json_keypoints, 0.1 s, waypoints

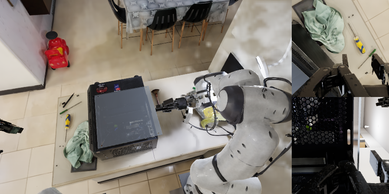R 427 -166 204, 1 100 0, 1 0 100, 31. L 352 462 423, 15 -9 -98, 53 85 0, 41. Camera 4 0 1041, 52 -12 -85, -22 -98 0
{"right": {"points": [426.1, -286.4, 204.5, 427.1, -166.5, 178.8, 427.4, -166.4, 229.6]}, "left": {"points": [334.3, 473.1, 541.5, 368.4, 487.7, 423.4, 336.1, 436.3, 423.3]}}

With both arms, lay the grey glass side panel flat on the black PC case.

{"right": {"points": [427.4, -285.7, 220.3, 427.4, -165.7, 195.0, 427.7, -165.6, 245.2]}, "left": {"points": [334.7, 474.3, 541.9, 368.5, 487.9, 423.7, 336.4, 436.9, 424.0]}}
